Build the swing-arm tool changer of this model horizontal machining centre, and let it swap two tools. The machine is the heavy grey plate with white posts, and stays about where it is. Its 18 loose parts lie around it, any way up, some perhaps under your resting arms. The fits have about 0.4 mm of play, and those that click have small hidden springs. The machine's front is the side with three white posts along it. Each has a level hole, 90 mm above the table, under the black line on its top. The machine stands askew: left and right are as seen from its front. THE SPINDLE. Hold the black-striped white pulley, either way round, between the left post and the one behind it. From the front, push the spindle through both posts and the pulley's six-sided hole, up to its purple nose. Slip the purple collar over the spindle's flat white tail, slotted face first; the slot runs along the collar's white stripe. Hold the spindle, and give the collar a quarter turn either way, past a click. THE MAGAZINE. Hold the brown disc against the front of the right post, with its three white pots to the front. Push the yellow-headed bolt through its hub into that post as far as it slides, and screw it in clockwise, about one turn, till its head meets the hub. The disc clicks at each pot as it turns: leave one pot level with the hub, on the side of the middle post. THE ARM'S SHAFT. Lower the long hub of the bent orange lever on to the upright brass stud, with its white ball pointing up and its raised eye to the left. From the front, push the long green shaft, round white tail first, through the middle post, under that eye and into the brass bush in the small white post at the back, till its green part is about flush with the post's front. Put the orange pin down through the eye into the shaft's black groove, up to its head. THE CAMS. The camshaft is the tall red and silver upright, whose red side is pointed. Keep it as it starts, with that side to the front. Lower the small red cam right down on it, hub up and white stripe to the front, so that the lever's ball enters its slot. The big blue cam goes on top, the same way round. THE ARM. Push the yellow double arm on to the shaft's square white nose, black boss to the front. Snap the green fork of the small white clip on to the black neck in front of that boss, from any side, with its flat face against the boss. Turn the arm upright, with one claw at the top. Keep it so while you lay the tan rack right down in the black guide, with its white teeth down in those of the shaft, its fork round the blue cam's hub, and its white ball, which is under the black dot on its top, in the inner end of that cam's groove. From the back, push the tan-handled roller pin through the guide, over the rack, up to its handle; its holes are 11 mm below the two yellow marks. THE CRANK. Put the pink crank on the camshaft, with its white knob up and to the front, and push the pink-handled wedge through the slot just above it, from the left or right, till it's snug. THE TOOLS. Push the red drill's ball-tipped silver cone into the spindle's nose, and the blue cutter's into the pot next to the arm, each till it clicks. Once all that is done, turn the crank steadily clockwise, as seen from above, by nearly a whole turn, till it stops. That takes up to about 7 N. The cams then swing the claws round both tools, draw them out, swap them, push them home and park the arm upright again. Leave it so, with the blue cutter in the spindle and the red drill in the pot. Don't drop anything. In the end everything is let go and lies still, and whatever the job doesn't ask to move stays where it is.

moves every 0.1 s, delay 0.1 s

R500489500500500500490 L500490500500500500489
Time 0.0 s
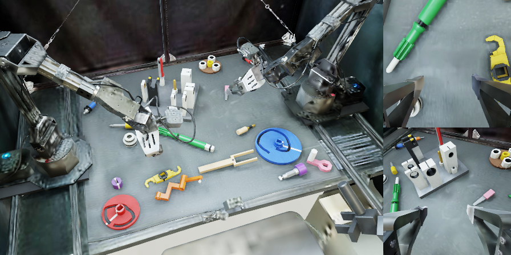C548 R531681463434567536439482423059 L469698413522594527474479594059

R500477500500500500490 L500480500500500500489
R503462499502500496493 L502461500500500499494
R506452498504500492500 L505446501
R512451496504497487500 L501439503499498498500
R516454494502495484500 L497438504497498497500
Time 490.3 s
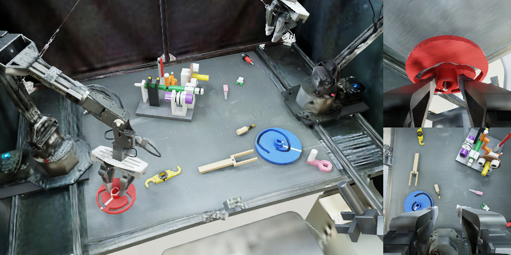C548 R555629458464593488529498404029 L444689369487593465406500535028

L513447538500483498490
L512453540500482499490
L511460542501481499490
L511470543501481499490
L511478543501481499490
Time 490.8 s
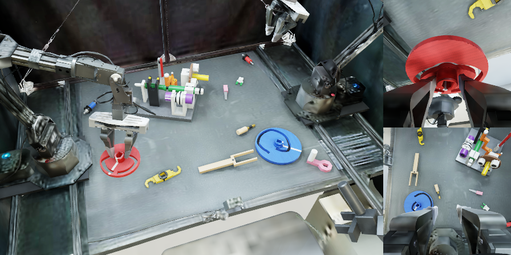C548 R555629458464593488529498404029 L447671387497593463400499507028

L510485533501485498490
L509489534501485498490
L510492537501484498490
L510494535501484499490
L510495538501484499490
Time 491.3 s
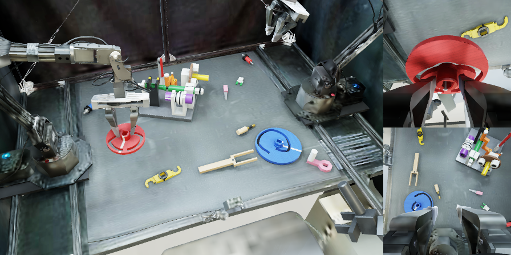C548 R555629458464593488529498404029 L450669402505593465401500485028

L510496540500483499490
L509496537500484499490
L509496538501484499490
L511496540501483499490
L510496536501485499490
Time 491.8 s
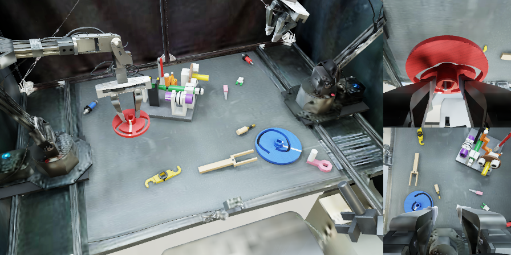C548 R555629458464593488529498404029 L452669416513593467407499463028

L510496539501483499490
L510496541501483499490
L509496538501484498490
L509496540501484499490
L510496542501483499490
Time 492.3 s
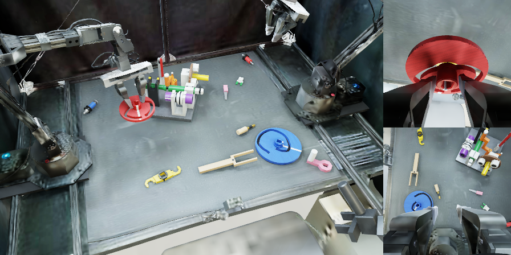C548 R555629458464593488529498404029 L455669431520594471418499443028

L509496538501484499490
L508496540501484498490
L508496543501483498490
L508495539501484498490
L508495541501483499490
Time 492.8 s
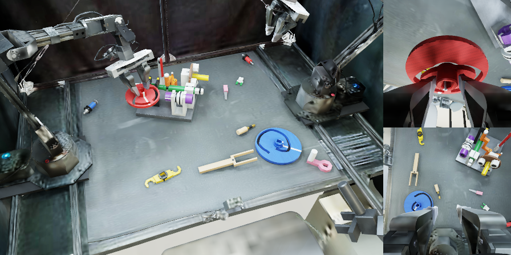C548 R555629458464593488529498404029 L457669445526593475432500427028

L509495543501483499490
L507496539501485499490
L507495541501484498490
L508494543502483498490
L507495539502485498490
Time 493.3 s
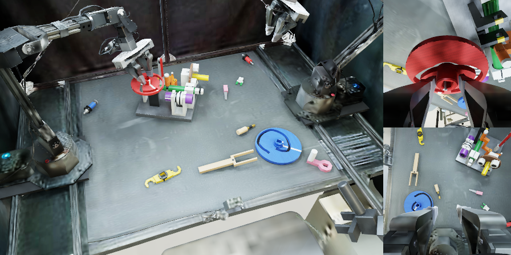C548 R555629458464593488529498404029 L460669460531593481450499413028

L506495541502484498490
L506494544501482499490
L505494540501484499490
L505494541502485498490
L506494544502483498490
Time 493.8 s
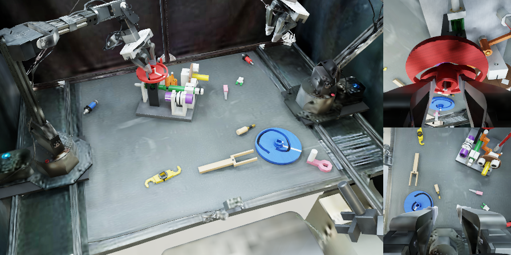C548 R555629458464593488529498404029 L463669474534593488471499404028

L505494540502485498490
L505494541502484498490
L505494543502483499490
L504494538502485499490
L502495534502488498490
